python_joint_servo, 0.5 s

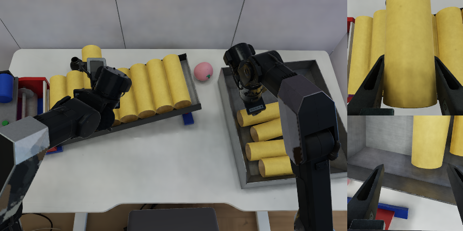R joints 18 136 -110 57 -17 93, 430 -244 117, 23 -24 -94, -95 -25 -17, 75. L joints -32 113 -74 13 38 -22, 417 193 205, 74 28 -61, 17 -96 -23, 54. Camera -7 3 863, 47 -2 -88, -2 -100 1
right.servo_j([0.318, 2.369, -1.923, 0.993, -0.291, 1.632])
right.gripper.move(0.075)
left.servo_j([-0.551, 1.969, -1.288, 0.222, 0.662, -0.382])
left.gripper.move(0.054)

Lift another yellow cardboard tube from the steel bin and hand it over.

right.servo_j([0.299, 2.403, -1.981, 1.043, -0.277, 1.641])
right.gripper.move(0.076)
left.servo_j([-0.551, 1.979, -1.310, 0.251, 0.675, -0.391])
left.gripper.move(0.042)
